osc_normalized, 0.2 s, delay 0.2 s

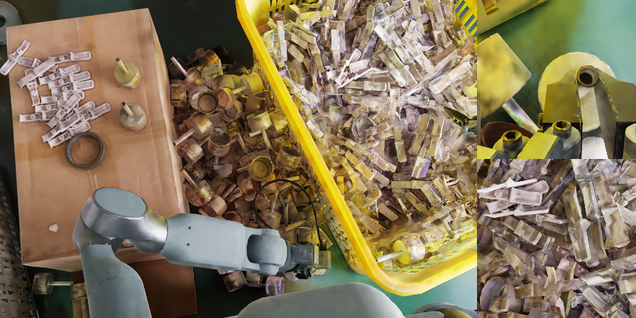R 421 -448 192, 75 32 -57, 40 -92 2, 101. L 169 -170 -240, -11 -53 -84, -98 21 0, 10. Camera 108 60 1105, 27 -5 -96, -18 -98 0

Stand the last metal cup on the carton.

[0.000, 0.000, 0.000, 0.000, 0.000, 0.000, -1.00, -0.033, 0.080, 0.263, 0.000, 0.000, 0.000, 1.00]
